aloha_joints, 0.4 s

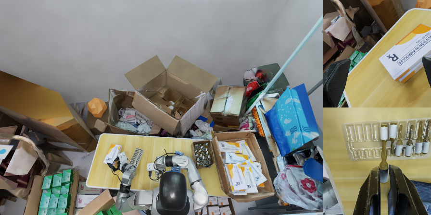R joints -101 3 91 22 95 70 -1, 194 66 72, -1 -1 -100, 100 -3 -1, 9. L joints 2 42 15 -31 -56 59 72, 235 382 144, 46 81 -36, 66 -58 -48, 81. Camera -87 45 1249, 57 3 -82, 5 -100 0
[0.033, 0.730, 0.270, -0.548, -0.978, 1.027, 1.251, 0.99, -1.763, 0.050, 1.594, 0.380, 1.662, 1.230, -0.016, 0.11]

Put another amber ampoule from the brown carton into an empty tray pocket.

[0.033, 0.730, 0.270, -0.548, -0.978, 1.027, 1.251, 1.00, -1.757, 0.073, 1.601, 0.374, 1.660, 1.213, -0.020, 0.02]
